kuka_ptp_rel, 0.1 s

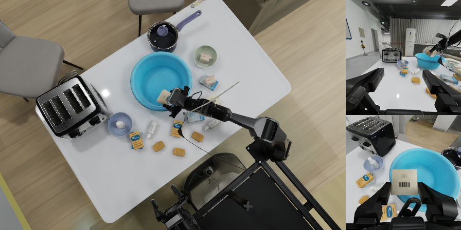R joints 32 119 -112 -4 36 10, 509 2 204, 64 34 -69, 45 -89 -3, 58. L joints -3 3 0 0 4 -4, 184 282 203, 100 -4 1, -4 -100 -1, 88. Camera 299 137 1258, 13 -10 -99, -61 -80 0

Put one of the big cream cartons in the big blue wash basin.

R: PTP_REL {A1 -0.83, A2 1.40, A3 -0.55, A4 1.52, A5 -1.57, A6 -1.87}
R: GRIP(52.1)
